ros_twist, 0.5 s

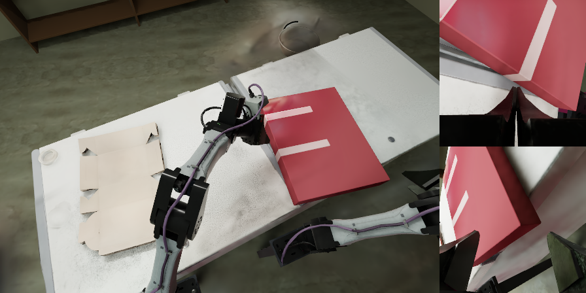R 30 -600 103, 87 -9 -48, -46 -49 -74, 86. L 331 -245 103, -9 -88 -47, -78 -24 58, 0. Camera 31 49 793, 43 -17 -89, -37 -93 0

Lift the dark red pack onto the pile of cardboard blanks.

right_twist: {linear: {x: -0.034, y: 0.033, z: -0.090}, angular: {x: 0.49, y: -0.26, z: -0.19}}
right_gripper: {position: 0.087}
left_twist: {linear: {x: 0.000, y: 0.000, z: 0.000}, angular: {x: 0.00, y: 0.00, z: 0.00}}
left_gripper: {position: 0.000}
